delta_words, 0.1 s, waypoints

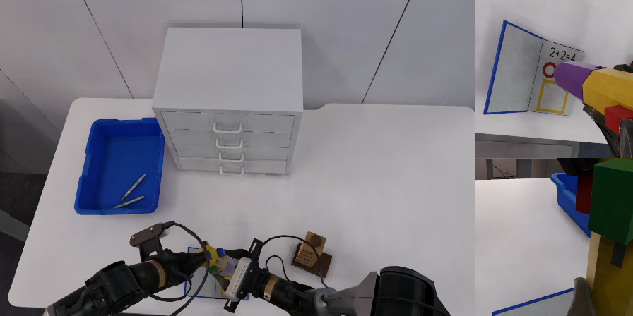R -77 842 166, -85 28 44, 42 -13 90, 44. L -124 768 148, 37 87 32, 86 -45 24, 0. Camera 1014, -3 89 46, 100 4 0

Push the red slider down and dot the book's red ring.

R left 5 up 17 near 1 tipaway 1 tipleft 4 close 44 L left 2 down 8 near 2 tipnear 1 tipleft 1
